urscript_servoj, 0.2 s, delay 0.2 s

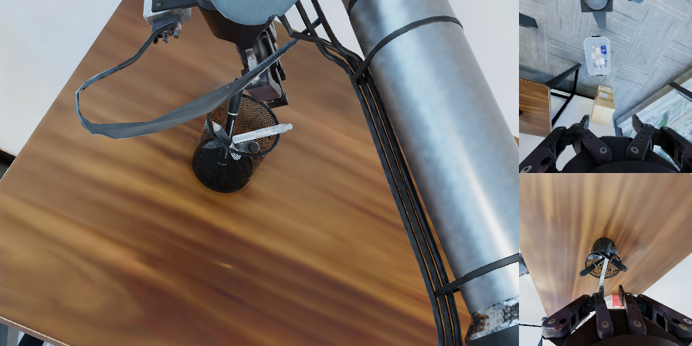R joints 108 -53 46 -71 -124 113, 663 -206 154, -1 -59 -81, 100 0 -1, 32. L joints 72 -127 112 -102 -83 -15, 370 468 268, 48 -2 -88, 1 100 -1, 88. Camera 157 22 706, 54 -29 -79, -3 -95 32
servoj([1.8909, -0.9167, 0.8078, -1.2326, -2.1567, 1.9678]) # right
rq_move(161) # right
servoj([1.2647, -2.2100, 1.9479, -1.7858, -1.4410, -0.2574]) # left
rq_move(0) # left

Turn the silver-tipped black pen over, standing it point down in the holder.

servoj([1.6878, -1.1079, 0.9767, -1.4477, -1.6043, 1.4471]) # right
rq_move(162) # right
